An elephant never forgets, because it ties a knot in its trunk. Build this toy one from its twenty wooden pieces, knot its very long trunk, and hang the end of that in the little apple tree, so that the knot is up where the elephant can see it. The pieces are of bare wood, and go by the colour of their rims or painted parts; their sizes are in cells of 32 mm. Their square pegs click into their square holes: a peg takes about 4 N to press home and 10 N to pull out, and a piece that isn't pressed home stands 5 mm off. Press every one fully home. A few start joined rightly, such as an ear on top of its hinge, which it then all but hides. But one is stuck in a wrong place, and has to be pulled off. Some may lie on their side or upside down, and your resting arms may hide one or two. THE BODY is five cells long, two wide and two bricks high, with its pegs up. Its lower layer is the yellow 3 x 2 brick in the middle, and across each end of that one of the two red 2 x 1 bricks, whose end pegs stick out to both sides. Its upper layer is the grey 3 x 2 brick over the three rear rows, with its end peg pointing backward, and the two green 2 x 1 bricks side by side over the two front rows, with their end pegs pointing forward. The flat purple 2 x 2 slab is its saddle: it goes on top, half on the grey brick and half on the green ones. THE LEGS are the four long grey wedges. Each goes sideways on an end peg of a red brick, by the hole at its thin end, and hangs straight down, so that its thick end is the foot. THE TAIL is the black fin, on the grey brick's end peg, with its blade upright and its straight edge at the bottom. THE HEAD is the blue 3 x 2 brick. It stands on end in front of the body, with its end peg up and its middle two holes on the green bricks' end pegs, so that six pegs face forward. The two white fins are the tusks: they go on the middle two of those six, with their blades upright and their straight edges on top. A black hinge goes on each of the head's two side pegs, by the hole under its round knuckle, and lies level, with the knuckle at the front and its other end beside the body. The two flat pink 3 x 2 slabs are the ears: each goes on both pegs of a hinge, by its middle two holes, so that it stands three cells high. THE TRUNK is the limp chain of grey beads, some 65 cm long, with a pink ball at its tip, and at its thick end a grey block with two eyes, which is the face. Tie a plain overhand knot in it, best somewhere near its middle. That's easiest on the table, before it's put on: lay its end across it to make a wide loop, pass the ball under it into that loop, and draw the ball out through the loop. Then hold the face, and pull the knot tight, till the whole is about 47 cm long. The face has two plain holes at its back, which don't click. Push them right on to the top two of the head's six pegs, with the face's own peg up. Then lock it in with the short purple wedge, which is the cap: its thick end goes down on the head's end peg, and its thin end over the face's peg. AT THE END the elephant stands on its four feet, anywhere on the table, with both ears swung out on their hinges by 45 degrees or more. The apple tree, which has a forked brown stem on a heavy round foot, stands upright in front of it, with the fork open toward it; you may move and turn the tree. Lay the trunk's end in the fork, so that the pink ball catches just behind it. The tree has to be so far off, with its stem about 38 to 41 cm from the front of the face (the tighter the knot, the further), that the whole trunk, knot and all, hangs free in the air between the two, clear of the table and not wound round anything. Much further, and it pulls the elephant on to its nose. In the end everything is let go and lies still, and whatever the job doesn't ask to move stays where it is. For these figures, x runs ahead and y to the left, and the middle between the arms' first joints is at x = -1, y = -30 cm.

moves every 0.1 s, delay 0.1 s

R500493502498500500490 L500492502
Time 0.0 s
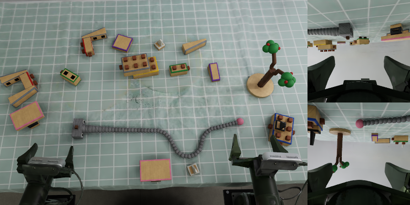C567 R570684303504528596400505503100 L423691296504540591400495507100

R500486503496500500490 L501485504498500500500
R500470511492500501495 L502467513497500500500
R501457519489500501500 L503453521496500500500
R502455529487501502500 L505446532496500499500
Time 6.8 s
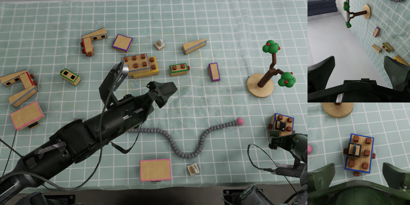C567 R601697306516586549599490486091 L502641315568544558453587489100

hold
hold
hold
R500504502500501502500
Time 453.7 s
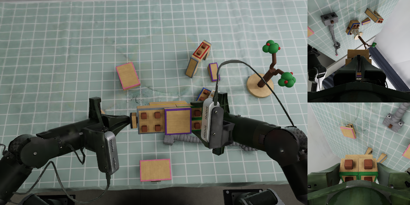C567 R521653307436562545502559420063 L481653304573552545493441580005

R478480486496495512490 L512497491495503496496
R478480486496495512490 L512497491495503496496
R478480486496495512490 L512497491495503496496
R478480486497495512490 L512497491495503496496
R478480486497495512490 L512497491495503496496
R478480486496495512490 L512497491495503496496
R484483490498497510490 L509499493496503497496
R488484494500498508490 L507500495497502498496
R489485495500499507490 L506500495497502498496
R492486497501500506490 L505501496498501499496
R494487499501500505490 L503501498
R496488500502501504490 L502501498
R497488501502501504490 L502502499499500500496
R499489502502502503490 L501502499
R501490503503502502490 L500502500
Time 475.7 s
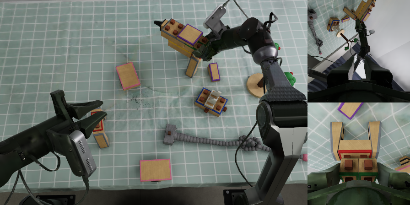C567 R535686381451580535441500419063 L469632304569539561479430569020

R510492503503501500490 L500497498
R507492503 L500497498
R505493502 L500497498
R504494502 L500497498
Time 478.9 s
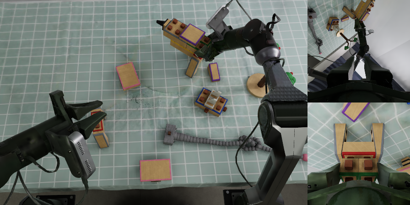C567 R537686382451579537441501419063 L469631303569538561479430568020

R502500500
R502499501
hold
hold
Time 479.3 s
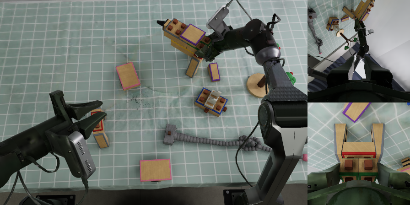C567 R537686382451579537441501419063 L469631303569538561479430568020

hold
hold
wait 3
R498499500
R497499500
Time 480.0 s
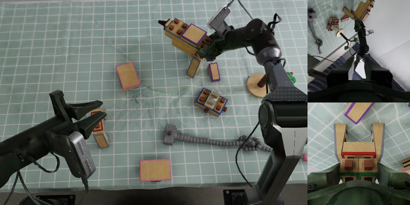C567 R538687382452580537441502420063 L469631303569538561479430568020

R501507499499500500490
R504516498498500499490
R505524497496499498490
R506530496495499497490
R506534494494498497490
R505535495494498497490
R504540494493498497490
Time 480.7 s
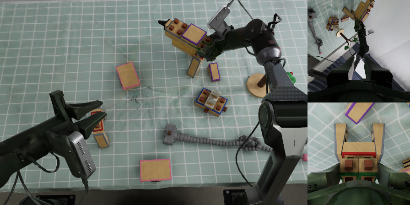C567 R538687382452579537441502419063 L469631303569538561479430568020

R503544494492499497490
R503548493491499496490
R503552492490498496490
R503555492490498496490
R503558491489498496490
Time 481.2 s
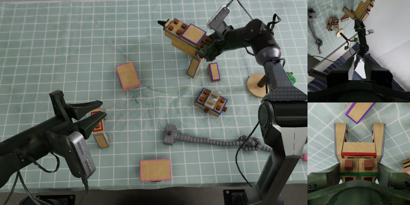C567 R538687382452579537441503419063 L469631303569538561479430568020

R503558491489498496490
R502557490489498496490
R502557491489498496490
R502558491489498496490
R502558491489498496490
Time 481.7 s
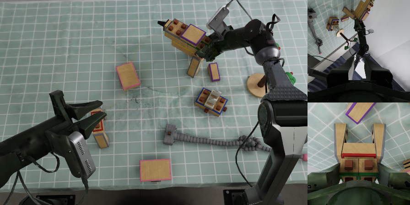C567 R538687382452579537441503419063 L469631303569538561479430568020

R502559490489498496490
R502559490489498496490
R503560490489498496490
R503560490488498496490
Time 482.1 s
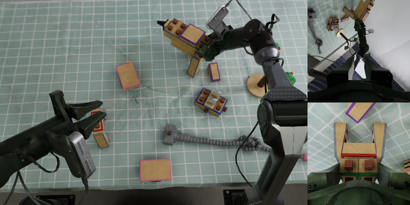C567 R537687383452579538442503419063 L469631303569538561479430568020

R503561490488498496490
R503561490488498496490
R503561489488498496490
R504562489488498495490
R504562489488498495490
R503562489488498495490
R500500500500500500490
hold
R501507499
R501507499
R501507499
R501507499
R501507499
R501506499
R501506499
R501506499
R501506499
R501506499
R501506499
R500506499
R500505500
R500505500
R500505500
R500505500
R500505500
R500505500
R500505500
R500505500
R502503500
R502504502
R501505503500500499490
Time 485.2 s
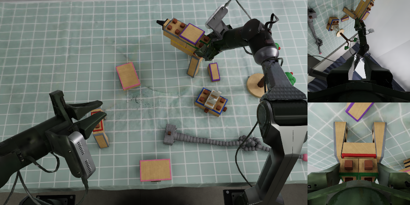C567 R537687383452579538442503419063 L469631303569538561479430568020

R501507504
R501516502498500499490
R500525502497499499490
R500533499495499498490
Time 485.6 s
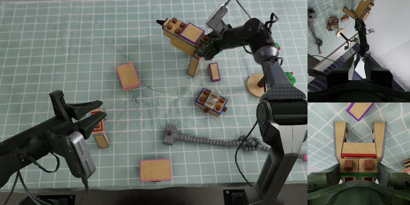C567 R537687384452579538442503419063 L469631303569538561479430568020

R500540497493498498490
R500544496492498497490
R501548494491498497490
R502551492490498496490
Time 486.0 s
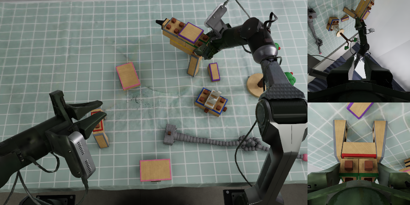C567 R536687385451579538442503418063 L469631303569538561479430568020

R504554490489498496490
R504557489489498496490
R505558488488498495490
R505559487488497495490
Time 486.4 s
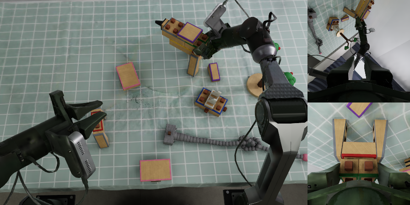C567 R535687385451578538443503418063 L469631303569538561479430568020

R505559487488497495490
R505558487488498495490
R506558487489498495490
R506558487489498495490
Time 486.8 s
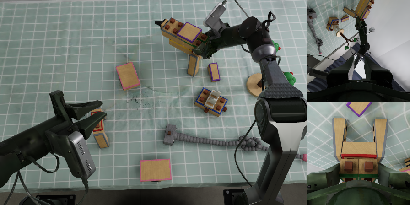C567 R535687385451578538443503418063 L469631303569538561479430568020

R506558487489498495490
R505559487489498495490
R505559487489498495490
R505559488489498495490
R505559488489498495490
R505560488489498495490
R505560488489498495490
R505560488489498495490
R505560488489498495490
R505560488489498495490
R505560488489498495490
R500500500500500500490
hold
R501512498
R501512498
R501512498
R501512498
R501512498
R501512498
R501512498
R501512498
R501512498
R501512497
R502510498
R502511499
R502513501
R502514502498500499490
R501524501496500499490
R500533499494499498490
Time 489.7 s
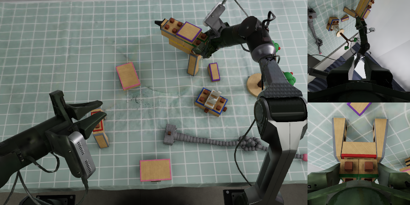C567 R535687386450578538443503418063 L469631303569538561479430568020

R500542497492499497490
R500548495491498497490
R501553493490498496490
R502557491489498495490
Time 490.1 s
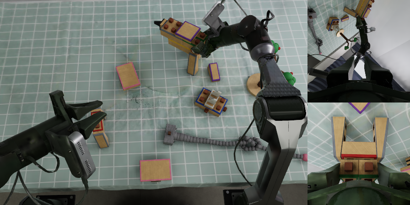C567 R534688387450578537443503418063 L469631303569538561479430568020

R503560489488498495490
R504563487488497494490
R505564486487497494490
R506564485487497494490
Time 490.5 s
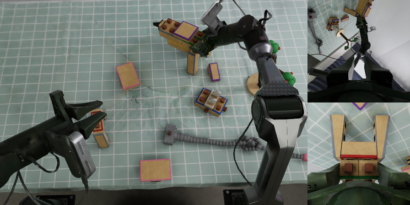C567 R533688388450578538443503418063 L469631303569538561479430568020

R507567484486496493490
R508568483486496493490
R508568482486496493490
R509569482486496493490
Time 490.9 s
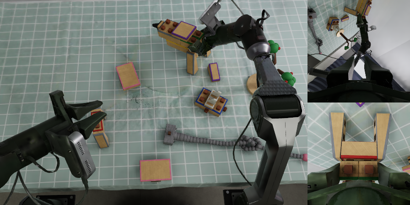C567 R531688389450577538442503418063 L469631303569538561479430568020

R509569481486496493490
R510570481486496493490
R510571480485496493490
R511571480485496493490
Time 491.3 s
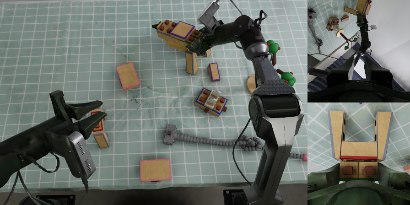C567 R530689389449577539442503419063 L469631303569538561479430568020

R511572479485496493490
R511573479485496493490
R512573478485495492490
R512574478484495492490
